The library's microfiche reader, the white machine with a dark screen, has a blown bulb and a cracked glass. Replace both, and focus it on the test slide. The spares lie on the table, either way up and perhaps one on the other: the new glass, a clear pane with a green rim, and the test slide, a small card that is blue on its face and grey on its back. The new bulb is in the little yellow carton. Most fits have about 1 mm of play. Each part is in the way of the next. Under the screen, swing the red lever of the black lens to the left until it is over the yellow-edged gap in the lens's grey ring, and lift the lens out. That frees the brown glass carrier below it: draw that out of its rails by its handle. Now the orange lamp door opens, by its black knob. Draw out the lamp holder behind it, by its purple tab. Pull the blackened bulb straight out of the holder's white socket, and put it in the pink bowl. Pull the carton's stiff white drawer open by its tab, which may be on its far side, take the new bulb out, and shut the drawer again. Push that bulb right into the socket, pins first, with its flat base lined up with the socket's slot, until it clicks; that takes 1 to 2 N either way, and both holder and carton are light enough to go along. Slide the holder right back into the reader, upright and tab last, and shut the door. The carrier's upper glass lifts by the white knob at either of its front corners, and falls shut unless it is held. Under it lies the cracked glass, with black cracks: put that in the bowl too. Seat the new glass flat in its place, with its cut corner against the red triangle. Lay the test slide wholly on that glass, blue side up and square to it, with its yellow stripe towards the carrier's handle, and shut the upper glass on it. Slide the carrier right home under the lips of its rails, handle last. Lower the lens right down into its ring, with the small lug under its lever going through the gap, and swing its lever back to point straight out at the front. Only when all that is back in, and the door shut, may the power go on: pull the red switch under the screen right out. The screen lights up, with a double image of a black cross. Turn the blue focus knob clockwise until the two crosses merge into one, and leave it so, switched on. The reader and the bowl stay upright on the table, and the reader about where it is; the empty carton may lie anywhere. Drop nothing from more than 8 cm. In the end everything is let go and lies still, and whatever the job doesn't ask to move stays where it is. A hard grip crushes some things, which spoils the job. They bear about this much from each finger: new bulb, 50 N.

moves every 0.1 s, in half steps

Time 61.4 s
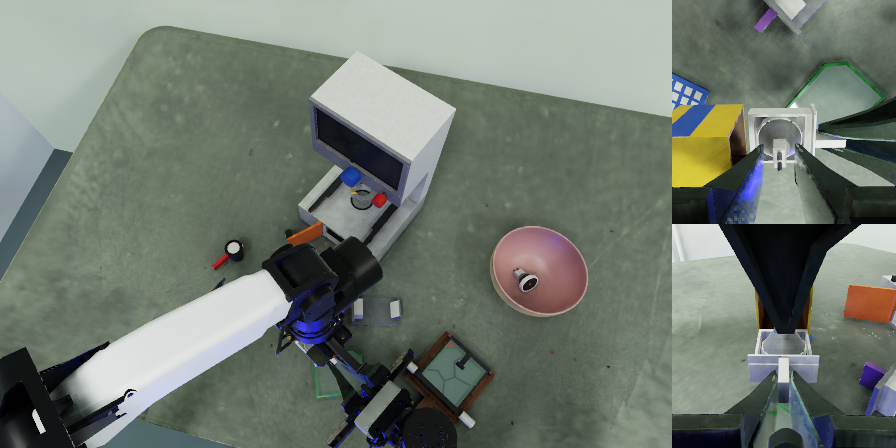C565 R492680279429522566569502573006 L488674284499600497572499431019

L498504499
L498504499
L498504499
hold
hold
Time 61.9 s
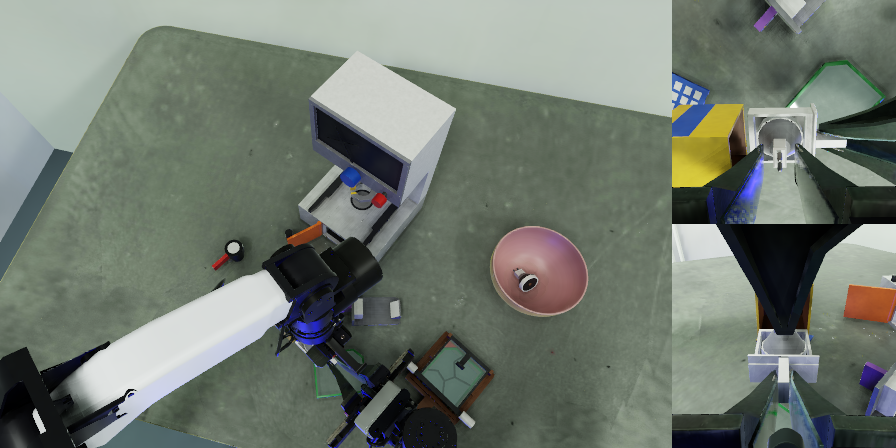C565 R492680279429522566569502573006 L487674284499600497572499431019

L498502500500500502481
L500500500500500502481
L500500500500500500494
L500500500500500500494
L500500500500500500494
L500482500
